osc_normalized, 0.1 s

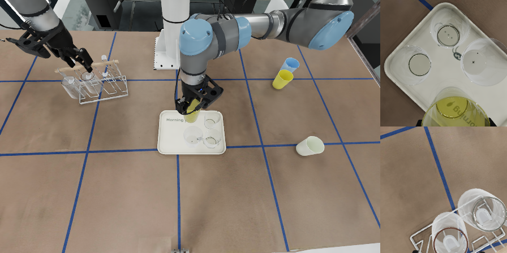R 320 -373 212, 1 0 -100, -36 -93 -1, 75. L 474 53 154, 2 2 -100, 67 -75 0, 75. Camera 807 4 704, -41 7 -91, 6 100 5

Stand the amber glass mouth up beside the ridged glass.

[-0.003, -0.001, -0.010, 0.000, 0.000, 0.000, -0.69, 0.000, 0.003, -0.011, 0.000, 0.000, 0.000, 0.21]
